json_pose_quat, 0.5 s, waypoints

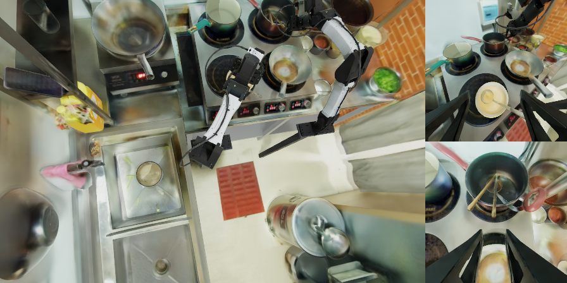R 532 -208 532, 62 0 -79, 0 -100 0, 38. L 265 108 622, 70 -52 -49, -59 -81 0, 83. Camera -212 437 1382, 21 -14 -97, -18 -98 10
{"right": {"position": [0.532, -0.208, 0.532], "rotation": [0.001, -0.946, 0.000, -0.325], "gripper": 0.038}, "left": {"position": [0.265, 0.108, 0.622], "rotation": [0.158, 0.820, -0.268, 0.481], "gripper": 0.083}}

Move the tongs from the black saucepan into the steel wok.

{"right": {"position": [0.588, -0.204, 0.461], "rotation": [-0.003, -0.941, 0.015, -0.338]}, "left": {"gripper": 0.084}}
